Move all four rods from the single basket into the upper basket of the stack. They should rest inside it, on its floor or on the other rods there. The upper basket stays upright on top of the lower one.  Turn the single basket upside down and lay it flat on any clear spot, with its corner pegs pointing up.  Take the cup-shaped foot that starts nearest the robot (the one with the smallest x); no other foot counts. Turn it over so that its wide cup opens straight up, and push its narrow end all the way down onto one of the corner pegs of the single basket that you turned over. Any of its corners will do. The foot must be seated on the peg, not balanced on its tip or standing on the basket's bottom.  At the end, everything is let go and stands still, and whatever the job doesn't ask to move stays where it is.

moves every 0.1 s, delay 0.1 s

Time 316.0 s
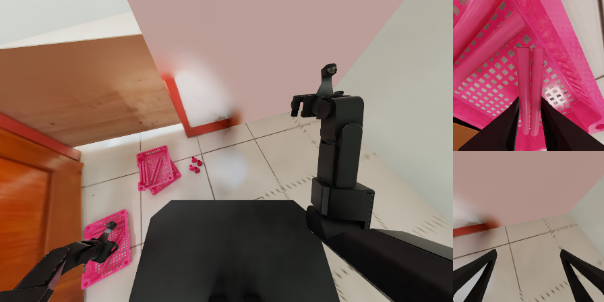C560 R577579348510555583599486498099e585601247 L369685225501600497597498477031e394575192

L498439518503501501500
L500456538504500502500
L503472546505499502500
L507483546504496501500
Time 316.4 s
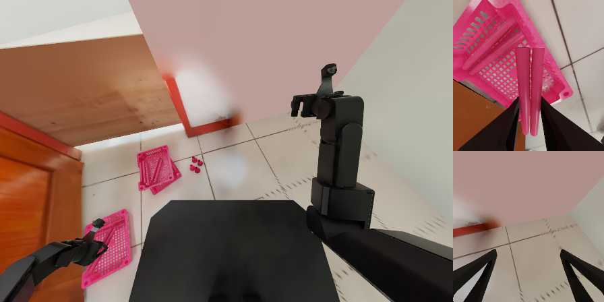C559 R573576352510555583599486497099e581598251 L366666236501600496598498480031e389567187

L506491532503498501500
L508495530503498500500
L508498531501495500500
L513498543503494500500
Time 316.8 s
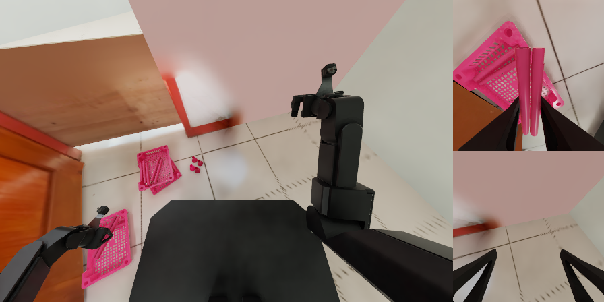C559 R573576352510555583599486497099e581598251 L368664247500600496599500487031e391571190

L509497533504498500500
L509498529503498500500
L508499528500495500500
L514499541502495499500
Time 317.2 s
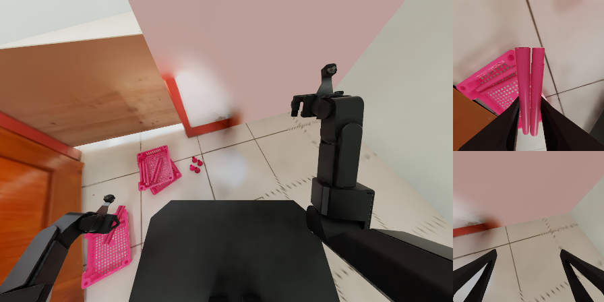C559 R573576352510555583599486497099e581598251 L372664258499600497600500494031e394577195

L510498531503498499500
L507498527502497500500
L508499528500495501500
L514500540502495500500
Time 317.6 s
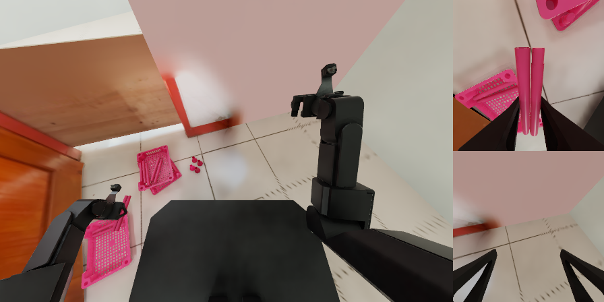C559 R572576352510555583599486497099e581598251 L377663270500600498600500501031e397582202

L509499528
L505500523500497500500
L504501524499495501500
L511500539501495501500
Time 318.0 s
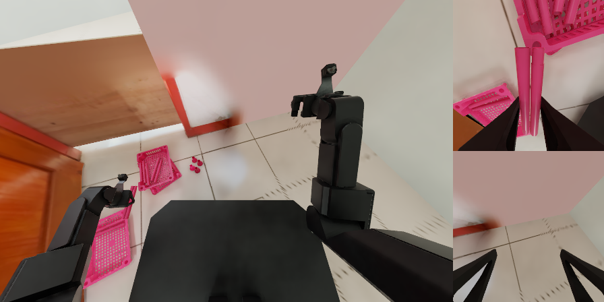C559 R573576352510555583599486497099e581598251 L381663282500600500600500507031e400587210

L508500526501497500500
L506502521500497500500e499504519
L504504521498494501500e499503522
L508502533499495500500
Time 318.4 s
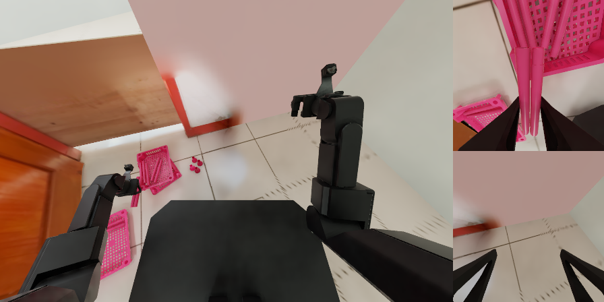C559 R573576352510555583599486497099e581598251 L386664292500600499599500513031e402591220

L505498528501497500500
L506502523500496500500
L506506520498495501500
L511505531499494500500
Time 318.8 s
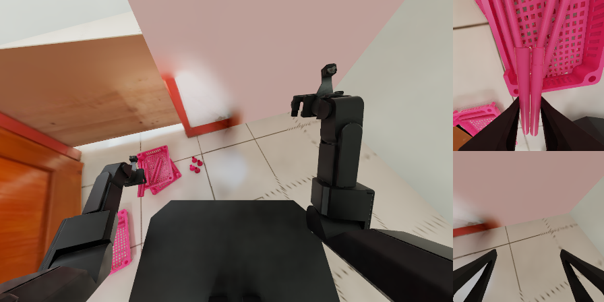C559 R573576352510555583599486497099e581598251 L389663304500600500598500520031e405592230

L508500525500497500500
L505501522499496500500e500499523
L503504522498494501500e500498526
L506504529499495500500
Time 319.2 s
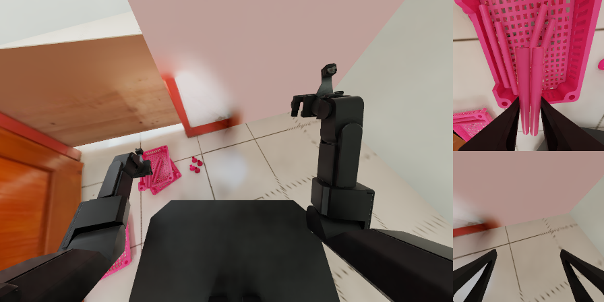C559 R573576352510555583599486497099e581598251 L394663315500600499596500527031e408593240

L504500525501497500500
L504503516499497501500
L501507509498496501500
L503506511498497500500
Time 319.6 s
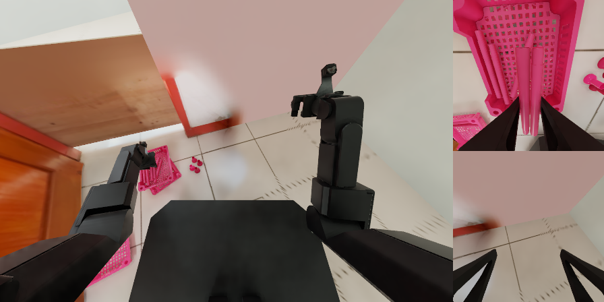C560 R577579348510555583599486498099e586601247 L401665319501600500595499532031e415595244

L502502514
L500502510500498501500
L498504505
L499505503
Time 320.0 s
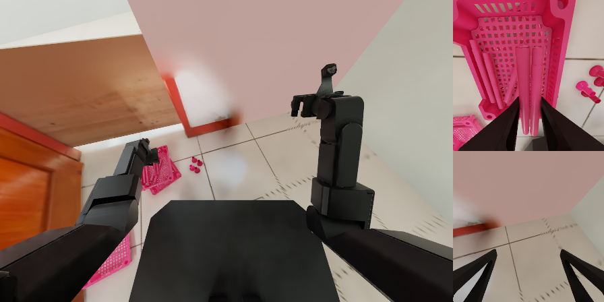C560 R577579348510555583599486498099e586601247 L404665325501600501594499534031e416595250

L499503504499498501500
L498502506
L499502506e496496509
L497503502e495497505
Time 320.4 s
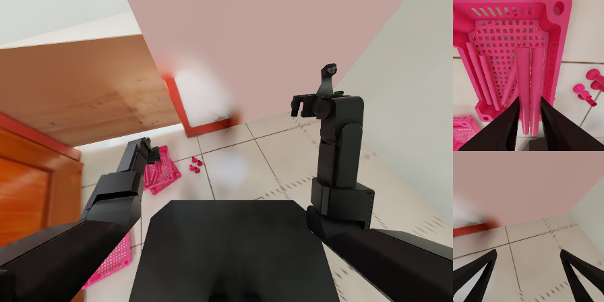C560 R577579348510555583599486498099e586601247 L405665327500600501593499536031e417594252

L494502499
L489502497
L489501497
L489500498
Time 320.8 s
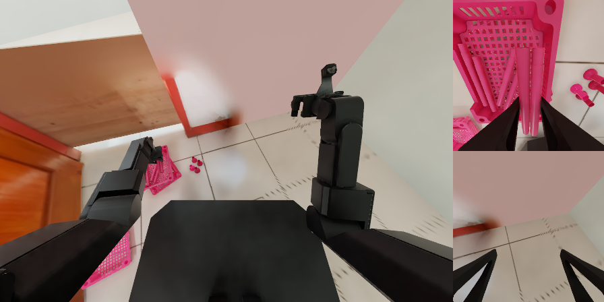C560 R577579348510555583599486498099e586601247 L407666328501600500594499535031e417594253

L489500498
L490500498
L490500498
L493500499
L496501499
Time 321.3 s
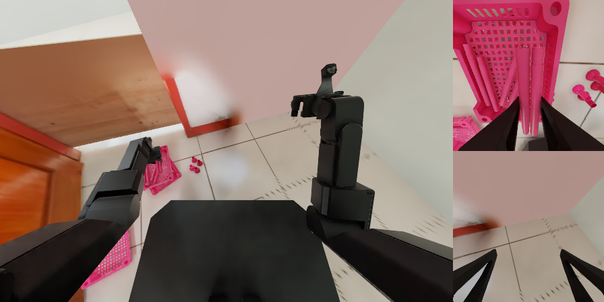C560 R577579348510555583599486498099e586601247 L404666327500600500594500535031e417593253

L499502499
L499502499
hold
hold
L500502499
hold
L500502499
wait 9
L499512500
L499520501
L500524497
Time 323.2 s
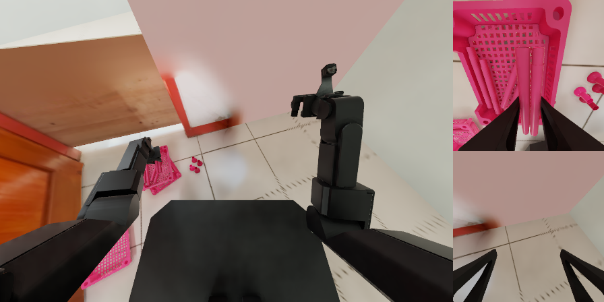C560 R577579348510555583599486498099e586601247 L403669328499600502593500536031e416593254

L502517499
L504514500
L505513501
L506513500
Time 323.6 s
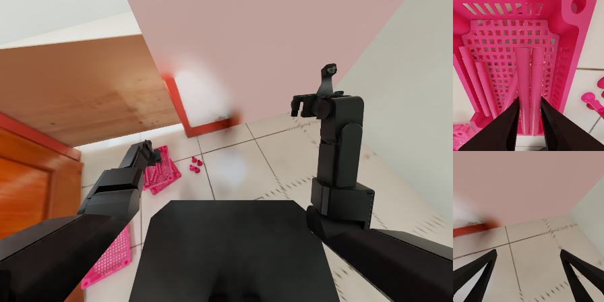C560 R577579348510555583599486498099e586601247 L402673327499600501593500537031e416592257

L507513500
L507512500
L508511501
L508511501
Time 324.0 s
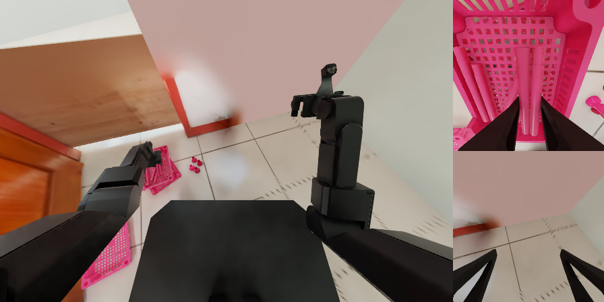C560 R577579348510555583599486498099e586601247 L401676327499600501593501537031e416591259

L509510501
L509507501499501498514
L510505501499502498514
L509504502500501499510
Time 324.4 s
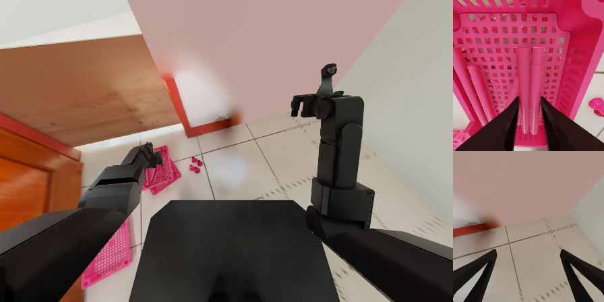C560 R577579348510555583599486498099e586601247 L401678327500600500593500536042e416590261

L508503502
L509503502
L509503502
L508504502
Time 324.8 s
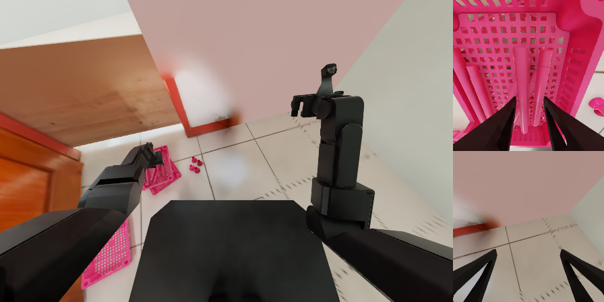C560 R577579348510555583599486498099e586601247 L401678327499600500593501536043e417590261

L507503501
L503502501
hold
hold
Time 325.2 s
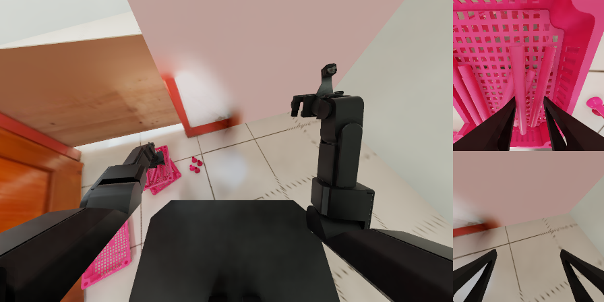C560 R577579348510555583599486498099e586601247 L403679327500600500593500536043e417590261

hold
hold
hold
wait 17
L497479495500503500500
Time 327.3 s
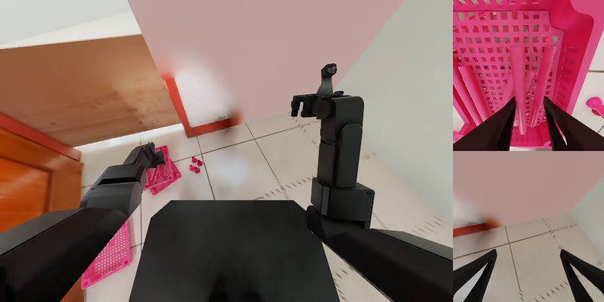C560 R577579348510555583599486498099e586601247 L403678327500600500593500536043e417591259

L494458490500505500500
L482462486505511502500
L469475479505515503500
L470486478503511503500
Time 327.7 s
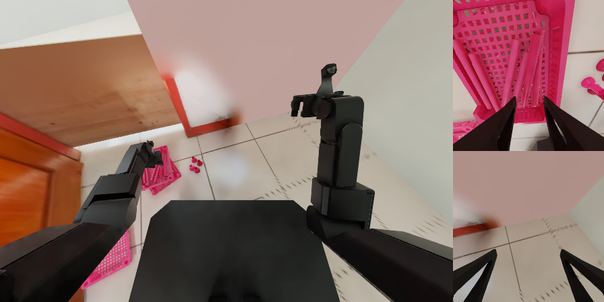C560 R577579348510555583599486498099e585601247 L402668321502600499598499521043e413593248

L474495472501511502500
L479499470501515500500
L476499473500512502500
L472498471500511503500
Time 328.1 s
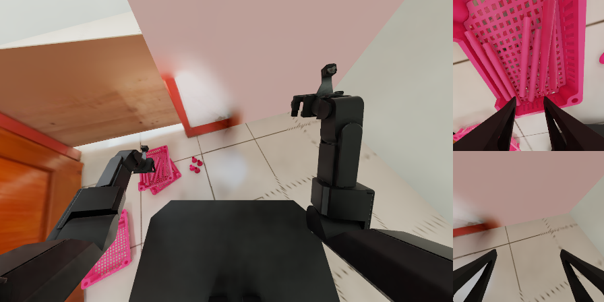C559 R573576352510555583599486497099e581598251 L389665315501600498600499504043e400588243

L477498472501515501500
L479499473500512501500
L475500469499512502505
L477498470501515501505
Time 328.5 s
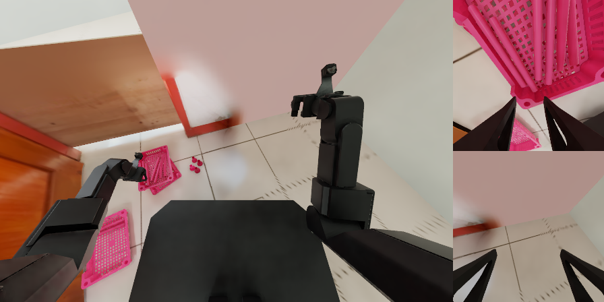C559 R573576352510555583599486497099e581598251 L383665306502600500599498485044e393583236

L479499471500512502500
L476499469499512503500
L480499471500516501500
L478498472499513502500
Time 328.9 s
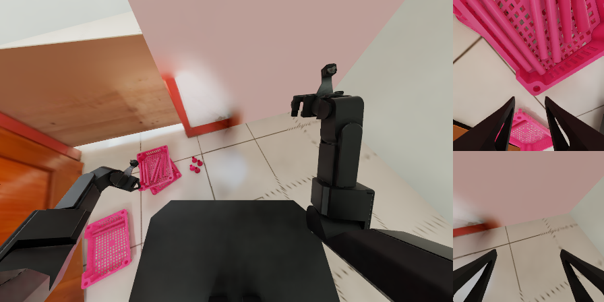C559 R573576352510555583599486497099e581598251 L378665296503600501594498465047e387578230

L474499468498512503500
L476500468499515502500
L478501469498513503500
L475500467498513503500
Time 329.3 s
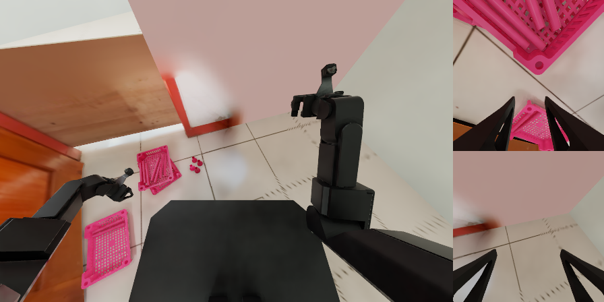C559 R573576352510555583599486497099e581598251 L370665286502600501586499449047e381571226

L477499468499516502500
L477499467497512503500
L476499467497512502500
L478500468499516501500
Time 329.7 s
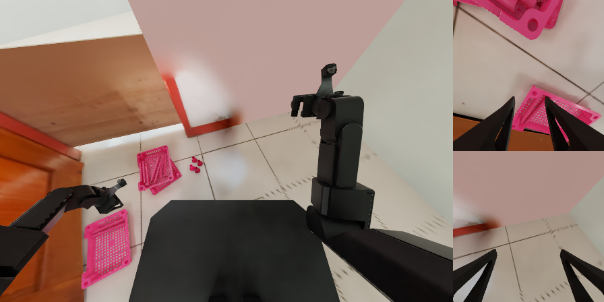C559 R573576352510555583599486497099e581598251 L365665277502600502575500433047e376564224

L478500468498513502500
L475499465497512503505
L476500467498515502505
L478499468497513502500
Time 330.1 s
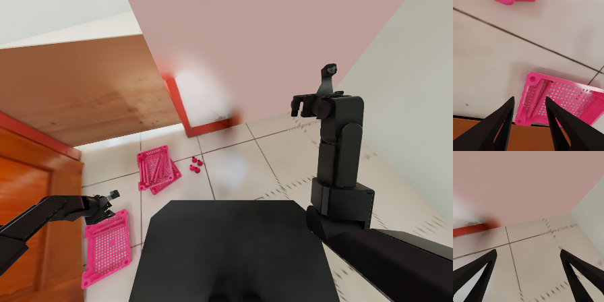C559 R573576352510555583599486497099e581598251 L358666266503600503559500419050e372558223

L477503467497512502500
L477507469499514502500
L479509466497512502500
L483513473496507502500
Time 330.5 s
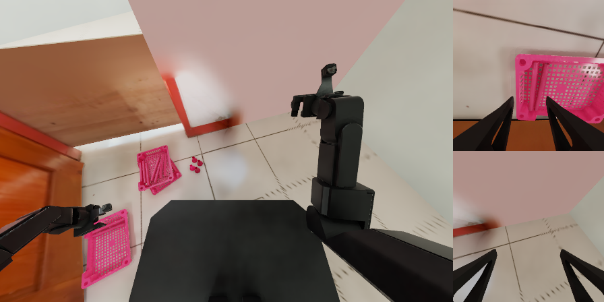C559 R573576352510555583599486497099e581598251 L352668256502600502544500410051e371555224

L487515485498503502500
L491517494
L501518496500501500500
L503517494
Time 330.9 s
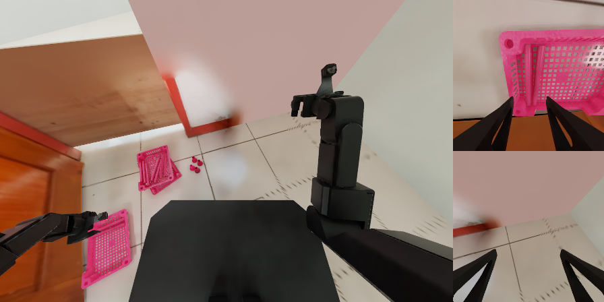C559 R573576352510555583599486497099e581598251 L348673253500600500540500409051e372557226

L501513494
L499511497500501500500
L500511496
L501512495
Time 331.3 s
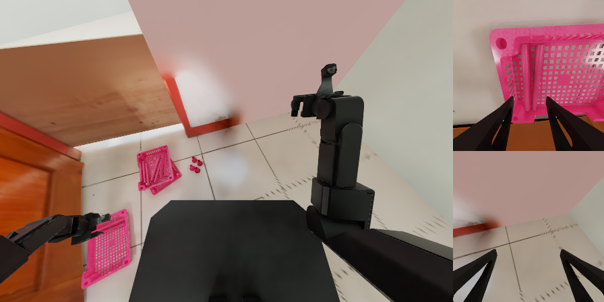C559 R573576352510555583599486497099e581598251 L348676252500600501539500408051e374560228

L502512496
L501509497
L501505498
L501503498
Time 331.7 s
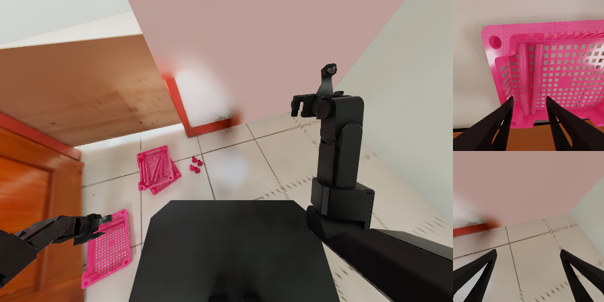C559 R573576352510555583599486497099e581598251 L348678251500600500539500408051e375563229

L502503498
L502503498
L502503498
L502503499
L502503499
L502503499
L502502500
L501502500
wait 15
L501508501499501500500
L502514502
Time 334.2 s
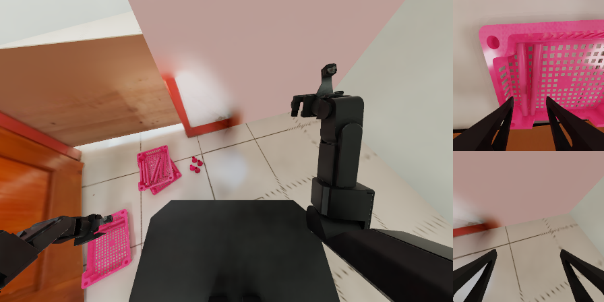C559 R573576352510555583599486497099e581598251 L348679250500600499538499407051e376564230

L503513504
L500511505
L494508502
L494508501
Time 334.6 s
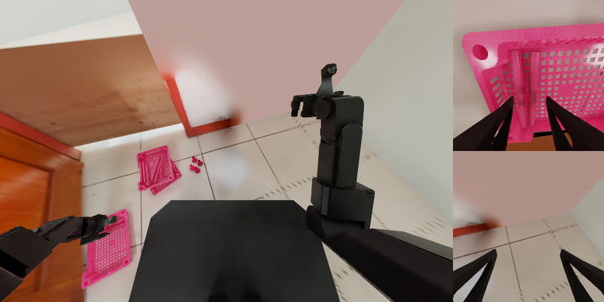C559 R573576352510555583599486497099e581598251 L349684251501600499538499407051e378568232

L497506502
L497506501
L495506503
L496507503
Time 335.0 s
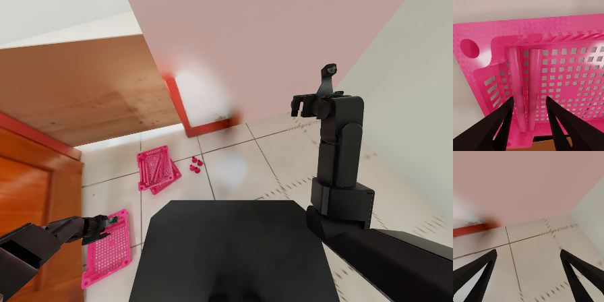C559 R573576352510555583599486497099e581598251 L349686250501600499537499407051e380570235

L498506502
L497504501
L495503501
L497503502500500500495
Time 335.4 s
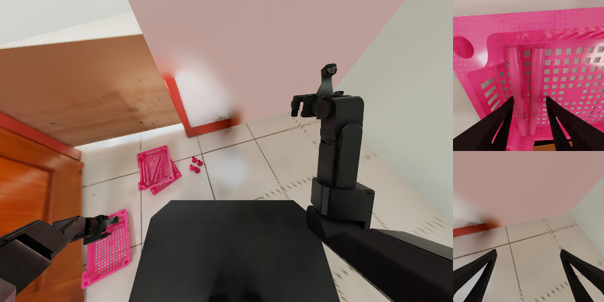C559 R573576352510555583599486497099e581598251 L348688250501600499538499407051e382572238

L499503502500500500495
L501502501500500500490
L501502500500499500490
L502502501500499500490
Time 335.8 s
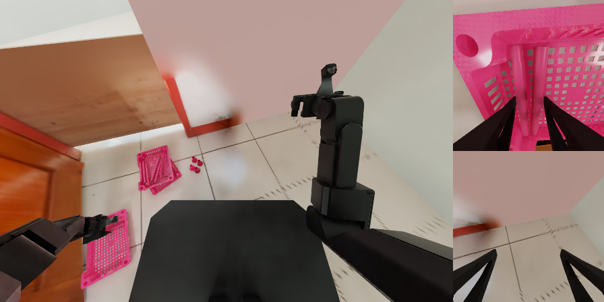C559 R573576352510555583599486497099e581598251 L348688251501600500537499407037e383573240

L500502500500499500490
L501502501500500500490
L501502502500500500490
L502502502501500500495
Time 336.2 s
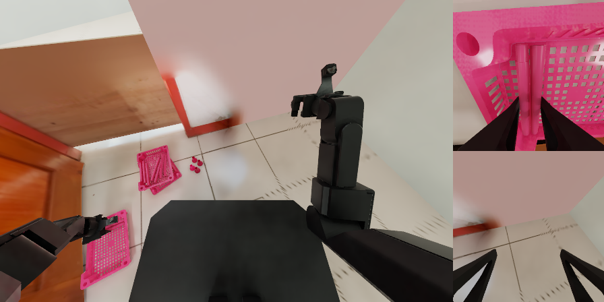C559 R573576352510555583599486497099e581598251 L347688251500600499538499407031e383573239

L501502501501500500495
L501502500500500500495
L501502499500500500505
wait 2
L501502499
L501502499
L501502499
L501502499
L501502499
L501502499
L501502499
L501502499
L501502499
L501502499
hold
L501502499
L501502499
L501502499
L501502499
L501478499
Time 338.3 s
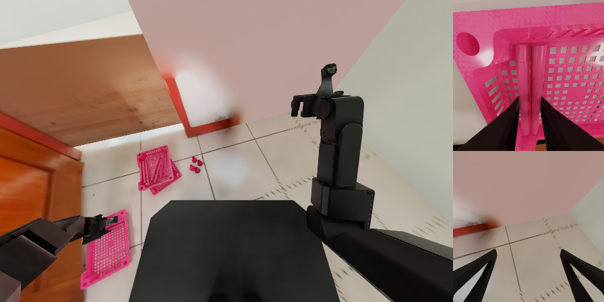C559 R573576352510555583599486497099e581598251 L347688251500600499538499407031e381570236

L501455499
L499437509501501499500
L496426528503497501500
L505446547505493501500
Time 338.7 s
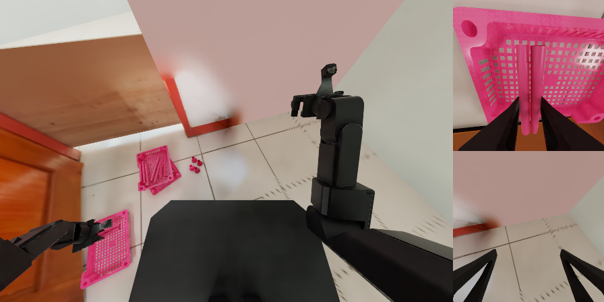C560 R577579348509555583599486498099e585601247 L353674242499600495547496412031e378562220

L516471549505490499500
L518491536504491498500
L517497534503489499500
L516498538503484499500
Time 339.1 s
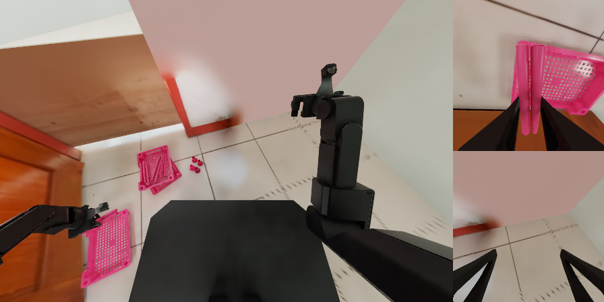C559 R573576352510555583599486497099e581598251 L353664258499600495559497420031e370554222

L512499536504489499500
L511499533503488499500
L510498532501484501500
L509499531503488500500
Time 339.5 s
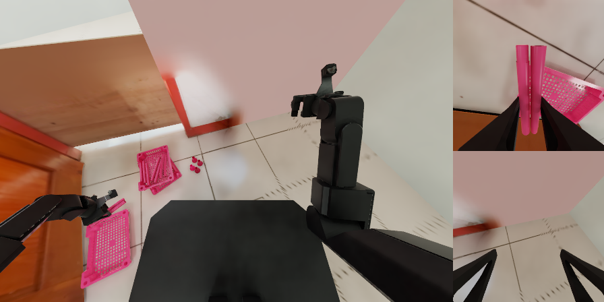C559 R573576352510555583599486497099e581598251 L359663270499600496573498432031e373560223

L512499532504487499500
L509498532501483501500
L508498530503488500500
L513499533503488498500
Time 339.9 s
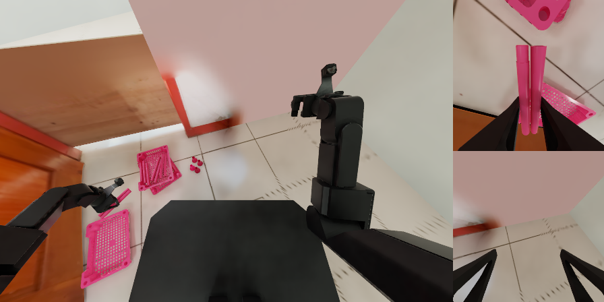C559 R573576352510555583599486497099e581598251 L365664281501600499584499446031e378567225

L510498532501483500500
L509499531503487500500
L514499532503488499500
L511498531501484500500
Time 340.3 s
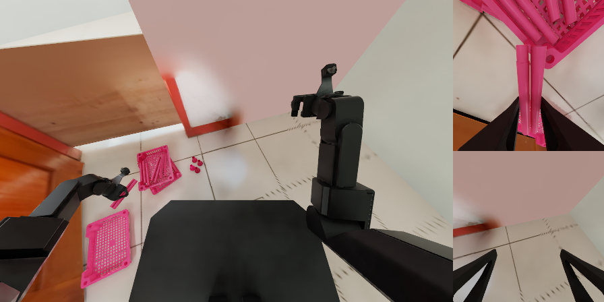C559 R573576352510555583599486497099e581598251 L369664289499600496593500462031e383573229

L511497532503488499500
L514497534503488499500
L510498531501483500500
L511498529503488498500
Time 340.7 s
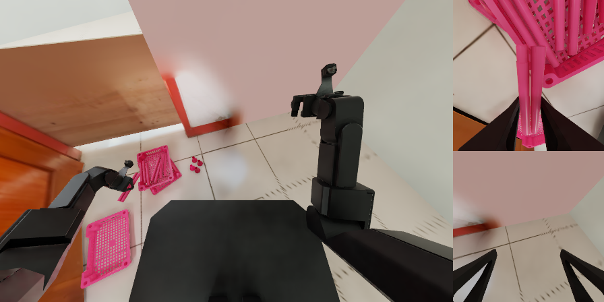C559 R573576352510555583599486497099e581598251 L373664299498600497598501483031e388579233

L514498531503488498500
L510498530500483500500
L511498528502488499500
L515498532503489499500
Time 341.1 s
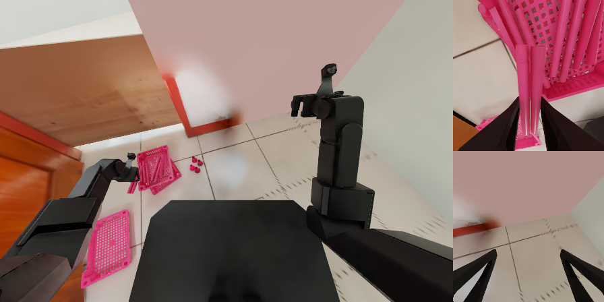C559 R573576352510555583599486497099e581598251 L380663311501600500600499499031e394584240

L509499530500483500500
L509499525500488499500
L513500531502489499500
L508504527500485501500
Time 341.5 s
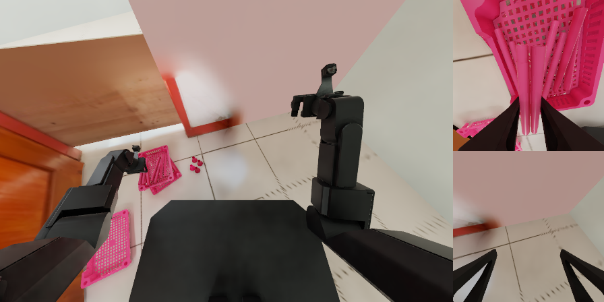C559 R573576352510555583599486497099e581598251 L384663320500600500598500518031e400586248

L509505523500487499500
L509510519501493499500
L500516509500495500500
L498519502498496500500
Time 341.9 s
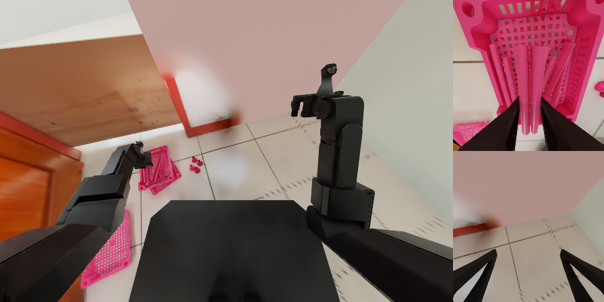C559 R573576352510555583599486497099e581598251 L388667327501600501595499530031e405587256

L499516503498497500500
L501512504499498500500
L500510504499498500500
L500508504
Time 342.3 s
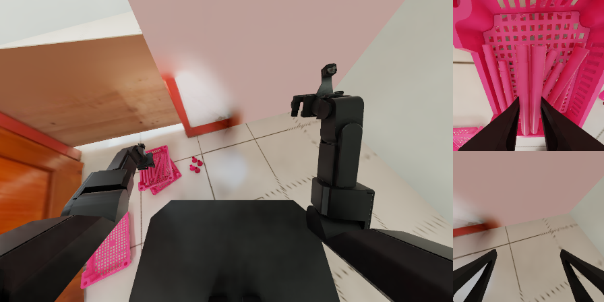C559 R573576352510555583599486497099e581598251 L388672328501600501594499534031e406586261

L499508503
L499507503
L499508501
L498506500
